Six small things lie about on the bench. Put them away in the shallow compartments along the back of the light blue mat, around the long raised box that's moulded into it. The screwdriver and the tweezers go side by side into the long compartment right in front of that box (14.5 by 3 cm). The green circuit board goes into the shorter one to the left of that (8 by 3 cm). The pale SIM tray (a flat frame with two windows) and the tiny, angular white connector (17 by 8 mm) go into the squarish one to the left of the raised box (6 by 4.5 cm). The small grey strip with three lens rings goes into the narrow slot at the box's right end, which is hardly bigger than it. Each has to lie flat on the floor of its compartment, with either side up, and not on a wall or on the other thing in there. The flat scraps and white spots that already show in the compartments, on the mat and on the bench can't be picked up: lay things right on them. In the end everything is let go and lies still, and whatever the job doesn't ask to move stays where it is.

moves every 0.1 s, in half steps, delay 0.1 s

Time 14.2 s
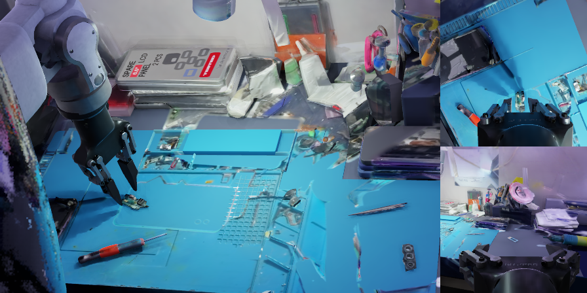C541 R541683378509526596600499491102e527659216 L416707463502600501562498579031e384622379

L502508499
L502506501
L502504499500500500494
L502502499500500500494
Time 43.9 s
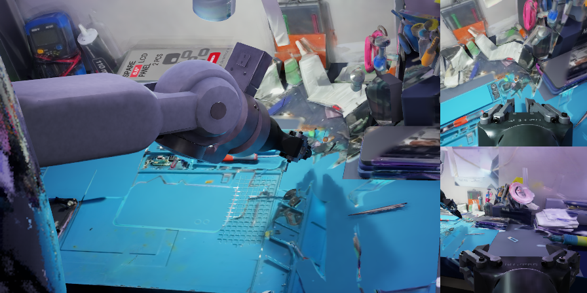C541 R541683378509526596600499491102e527659216 L485698464531582549576509436020e390599386

L536498450490536507500
L531500454491534507500e529456506
L534498459493534506500e535452507
L524500468493536506500
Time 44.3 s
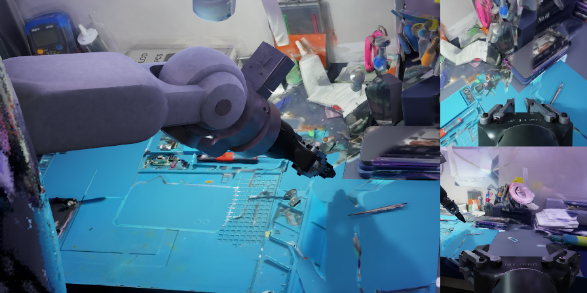C541 R541683378509526596600499491102e527659216 L493699453538586533556507418020e394593387

L518500476495534504500
L514500482496534501500
L517500479496534499500e536472502
L509498493498518501500e532472502
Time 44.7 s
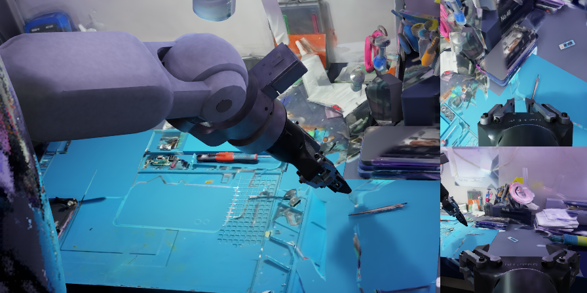C541 R541683378509526596600499491102e527659216 L498700445544588517532503405020e400588387

L506498498500516500500
L511498489497520497500
L508500492498516499500
L507500494499514498500
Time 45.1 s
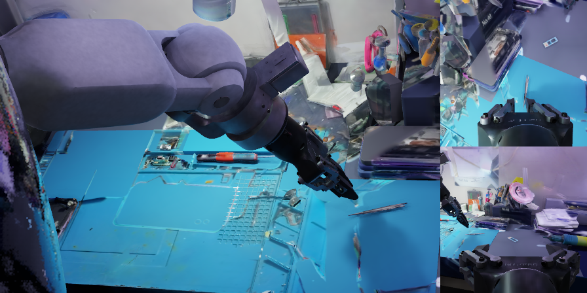C541 R541683378509526596600499491102e527659216 L500700443546588509519500402020e404586388

L510502491499514498500
L507504490498514499500
L509502489499514498500
L505502496499510498500
